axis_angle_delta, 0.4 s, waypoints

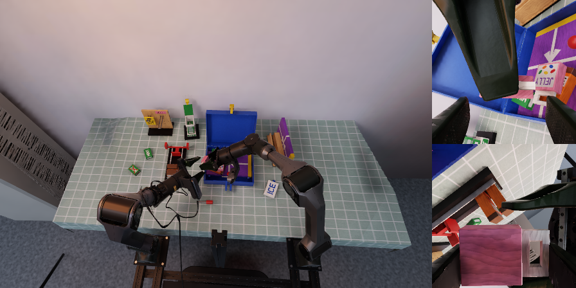R 311 90 151, -9 85 -51, -82 23 53, 65. L 299 117 144, 68 -67 -29, -58 -26 -77, 61. Camera -126 20 1053, 50 3 -86, 2 -100 -2

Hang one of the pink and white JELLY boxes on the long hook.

right rotation: -0.42 0.78 0.46 0.1; gripper: 6.0
left position: 1.3 -1.3 -0.2; rotation: 0.52 -0.84 -0.15 0.9; gripper: 6.2
